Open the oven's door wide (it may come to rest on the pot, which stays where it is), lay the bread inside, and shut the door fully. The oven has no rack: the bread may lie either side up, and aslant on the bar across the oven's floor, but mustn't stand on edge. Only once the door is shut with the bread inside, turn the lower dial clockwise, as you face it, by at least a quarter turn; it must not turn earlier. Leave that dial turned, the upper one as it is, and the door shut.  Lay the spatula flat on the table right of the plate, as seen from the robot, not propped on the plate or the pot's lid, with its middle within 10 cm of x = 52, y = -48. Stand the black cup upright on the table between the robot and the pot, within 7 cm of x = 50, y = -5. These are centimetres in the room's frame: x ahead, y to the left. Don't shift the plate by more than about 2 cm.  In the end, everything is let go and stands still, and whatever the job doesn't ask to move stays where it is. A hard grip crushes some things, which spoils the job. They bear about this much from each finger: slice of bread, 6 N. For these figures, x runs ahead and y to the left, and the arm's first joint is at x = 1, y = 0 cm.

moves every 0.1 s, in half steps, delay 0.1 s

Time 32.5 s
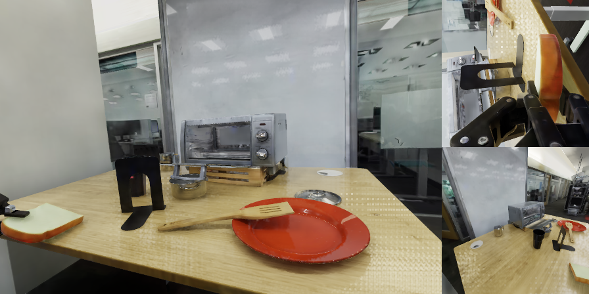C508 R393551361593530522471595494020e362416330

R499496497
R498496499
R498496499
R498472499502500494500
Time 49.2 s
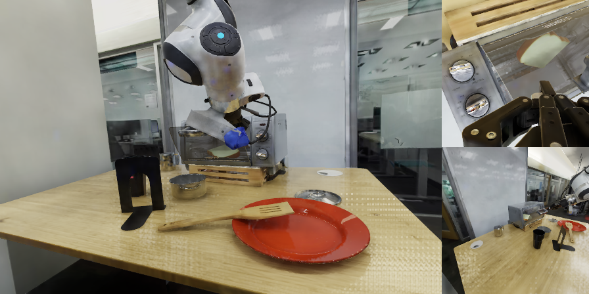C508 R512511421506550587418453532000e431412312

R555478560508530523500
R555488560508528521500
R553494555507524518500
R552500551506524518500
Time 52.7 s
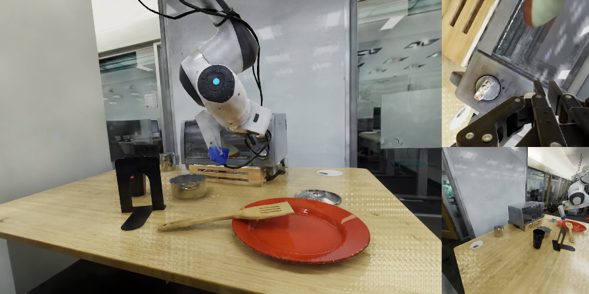C508 R526519424526534590474413541018e440421315

R522530444524528534506
R523534451525528537511
R523538457527528538505
R522542470527528538500
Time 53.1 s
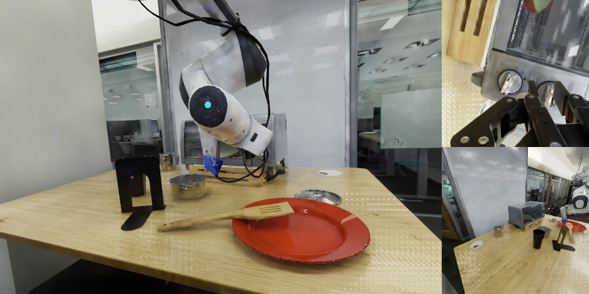C508 R529523418534528590493405532030e443422313

R519546480529528539500
R519546495530526537500
R519548506530524537500
R524538521522520529500
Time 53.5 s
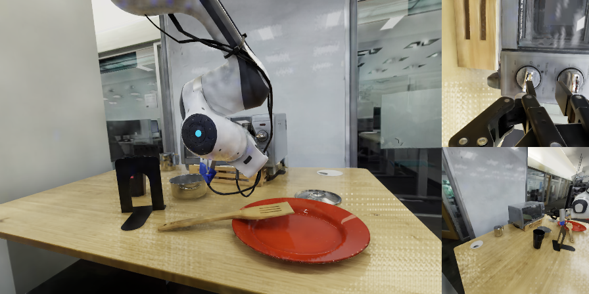C508 R531530417541522588513403518030e446426314

R532530531517514522500
R539518541512510514500
R543514547509506510500
R535512535503504508470
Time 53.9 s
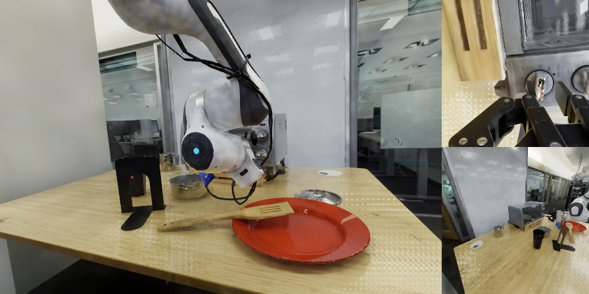C508 R534533422544518588520402510030e449431316

R525514522501504507470
R518514508499504508474
R515508500499504506484
R514500497499504506488
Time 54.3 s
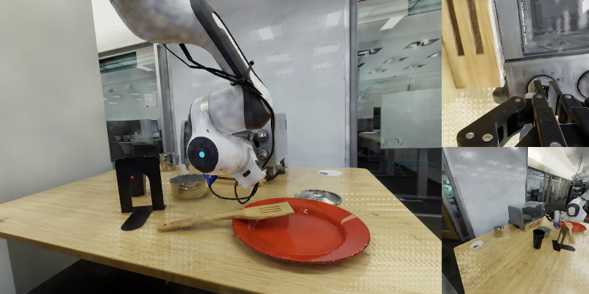C508 R535534425544518588520403510012e450434318

R514502497499504506488
R514502497499504506488
R514502497499504506490
R514502497499504506490
R514502497499504506490
R514502497499504506490
R514502497518512545490
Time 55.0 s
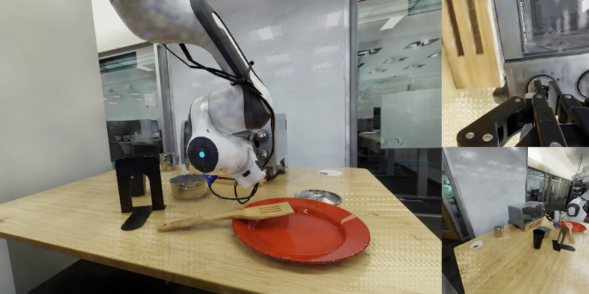C508 R535534425544518588521403509012e450434317

R514502497538520584490
R514502497554526612490
R514504497561528626490
R514506497565528632490
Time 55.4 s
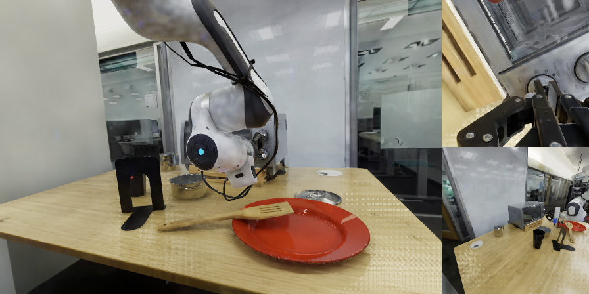C508 R535533425545518587562423484012e452434315

R512508498567528633490
R509510499566528635490
R508512501568526636490
R506514502568526636490
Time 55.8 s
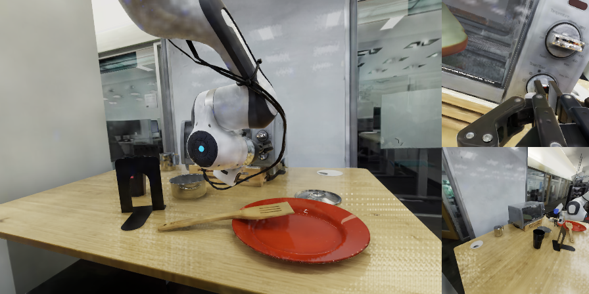C508 R536532424546519587589487456012e455436309

R503514503568526636490
R500514504548518597490
R498514506529508558490
R497512507513502530490
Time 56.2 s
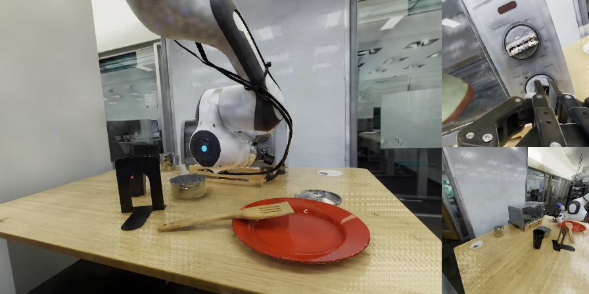C508 R537532424547518587575544451012e459438305

R494512508506500516490
R494512508502498510518
R494512508501498509518
R494512508501498507518
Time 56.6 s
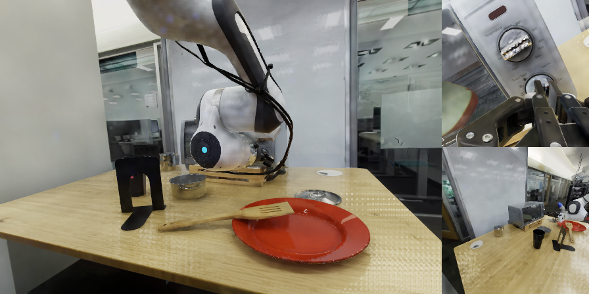C508 R537533424546518587572549451020e460439304

R501508503500498504509
R507502494
R508496491
R506494492
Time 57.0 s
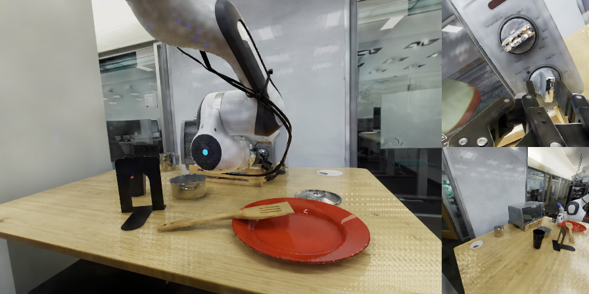C508 R536535425545519587571551452030e460441304

R502494494
R497496497
R496496498
R494496498
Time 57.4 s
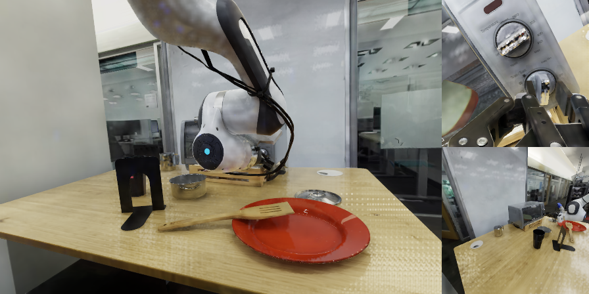C508 R537534425545519587571551452030e460441303

R484488476500500500505
R476482459500500500505
R471476446
R470472448
R465454444502498496511
